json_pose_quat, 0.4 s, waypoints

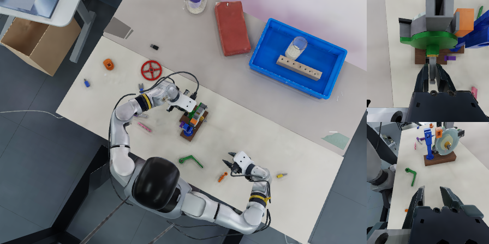R 211 -191 90, 14 82 -55, 96 -25 -12, 31. L 327 41 79, -5 -48 -88, -99 13 -2, 12. Camera 49 -72 1468, 16 7 -98, 40 -91 0
{"right": {"position": [0.211, -0.191, 0.090], "rotation": [0.331, -0.713, -0.517, -0.338], "gripper": 0.031}, "left": {"position": [0.327, 0.041, 0.079], "rotation": [0.180, 0.637, -0.730, 0.170], "gripper": 0.012}}

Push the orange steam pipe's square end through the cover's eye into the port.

{"right": {"position": [0.178, -0.216, 0.070], "rotation": [0.322, -0.719, -0.521, -0.330]}, "left": {"position": [0.327, 0.042, 0.079], "rotation": [0.182, 0.638, -0.729, 0.169], "gripper": 0.000}}
